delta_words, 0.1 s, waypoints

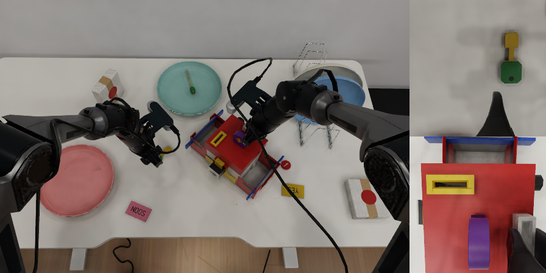R 133 711 371, -21 96 16, 65 1 76, 15. L -129 779 343, 12 99 11, 66 0 -75, 47. Camera 854, 2 90 44, 100 -2 0

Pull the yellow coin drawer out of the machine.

R down 2 ccw 1 tipright 1 close 15 L down 50 tipaway 0 close 1
